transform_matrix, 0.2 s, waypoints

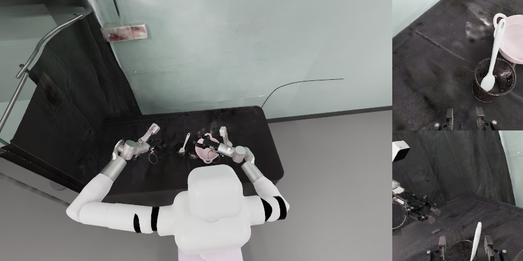R 465 3 203, 48 88 -1, 84 -46 -29, 54. L 472 223 173, 48 -54 -69, -75 -66 0, 33. Camera -146 47 1271, 53 -3 -84, -8 -100 -1
right matrix: 0.260 0.839 0.478 0.465 -0.128 -0.461 0.878 0.003 0.957 -0.289 -0.012 0.203; gripper: 0.054
left matrix: 0.459 -0.747 0.481 0.472 -0.518 -0.665 -0.539 0.223 0.722 -0.002 -0.692 0.173; gripper: 0.033

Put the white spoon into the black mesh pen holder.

done
